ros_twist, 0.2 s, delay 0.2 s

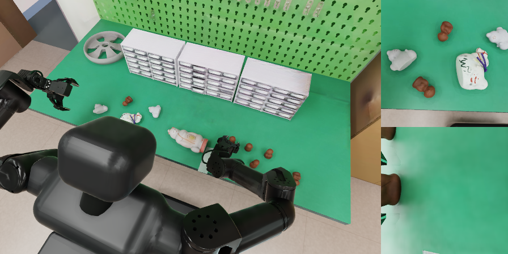R 526 -217 29, 75 -17 -65, 22 97 1, 55. L 349 514 229, 35 -20 -91, -94 -9 -34, 107. Camera -16 -218 1040, 46 20 -87, 39 -92 0

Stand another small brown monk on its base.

right_twist: {linear: {x: -0.075, y: -0.061, z: 0.137}, angular: {x: 0.01, y: 0.06, z: 0.04}}
right_gripper: {position: 0.057}
left_twist: {linear: {x: 0.000, y: 0.000, z: 0.000}, angular: {x: 0.00, y: 0.00, z: 0.00}}
left_gripper: {position: 0.107}
